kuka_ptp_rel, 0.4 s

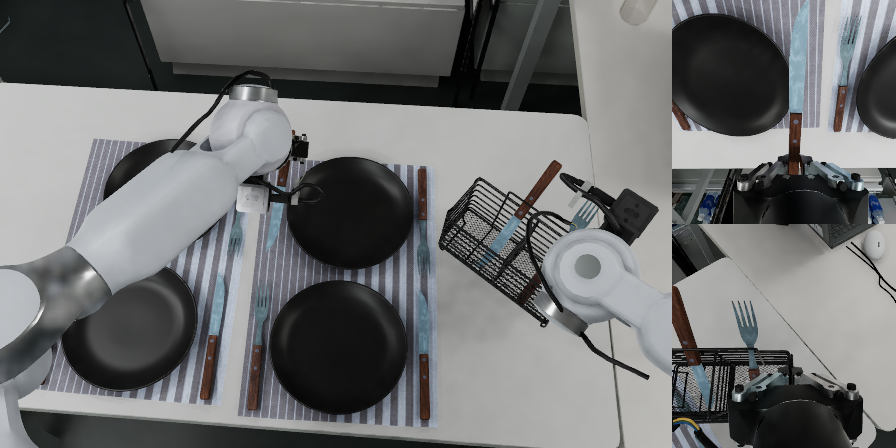R joints 38 39 -75 103 159 2 83, 550 -276 174, 35 -26 -90, -59 -81 0, 3. L joints -25 -63 69 -61 51 -38 42, 747 164 122, 53 -4 -85, 2 100 -4, 15. Camera 147 31 1102, 43 4 -90, 9 -100 0

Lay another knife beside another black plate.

R: GRIP(0.0)
L: PTP_REL {A1 2.41, A2 -3.82, A3 3.77, A4 8.75, A5 -1.45, A6 -1.37, A7 -2.64}
L: GRIP(0.0)
